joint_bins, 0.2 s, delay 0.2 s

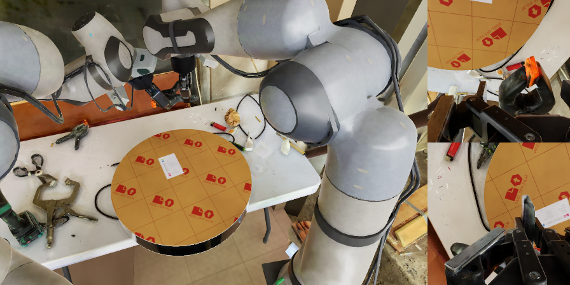R joints 47 10 -23 -103 5 113 -59, 548 -49 297, 0 0 -100, -99 15 0, 16. L joints -34 -2 12 -125 -31 141 63, 547 29 293, 20 -42 -89, 90 43 0, 88. Camera -187 -10 865, 67 -12 -73, -17 -99 0

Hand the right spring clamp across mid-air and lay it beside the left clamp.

128 128 128 128 128 128 128 0 128 129 128 129 129 126 127 64
